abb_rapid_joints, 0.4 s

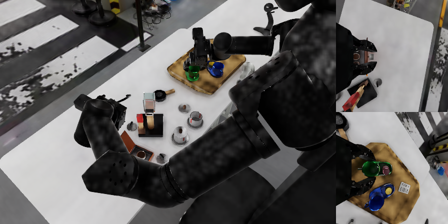R joints -25 -29 36 -80 -93 10 -74, 497 -305 66, 31 -35 -88, -74 -67 0, 60. L joints -44 46 -50 -79 112 49 58, 491 301 111, 25 5 -97, 20 -98 0, 38. Camera 5 535 918, 38 -48 -79, -78 -62 0
T_ROB_R: MoveAbsJ [-24.9,-28.9,36.1,-80.0,-93.4,10.1,-73.8], vmax, fine, tool0;
T_ROB_R: g_MoveTo 59.9;
T_ROB_L: MoveAbsJ [-43.9,45.6,-49.8,-78.5,112.4,48.6,57.7], vmax, fine, tool0;
T_ROB_L: g_MoveTo 37.7;

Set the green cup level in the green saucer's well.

T_ROB_R: MoveAbsJ [-25.0,-27.8,36.8,-77.7,-92.4,9.4,-72.1], vmax, fine, tool0;
T_ROB_R: g_MoveTo 19.3;
T_ROB_L: g_MoveTo 38.5;
